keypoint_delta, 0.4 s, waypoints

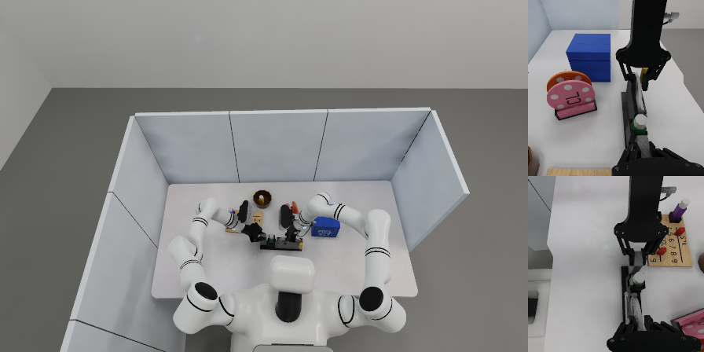R 81 1270 551, -31 95 1, 5 0 100, 17. L -28 1293 564, 65 75 -4, -5 0 -100, 16. Camera 1381, -1 82 57, 100 2 0

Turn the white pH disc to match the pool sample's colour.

R470499500545510494545509503 L500500500501500516499500484
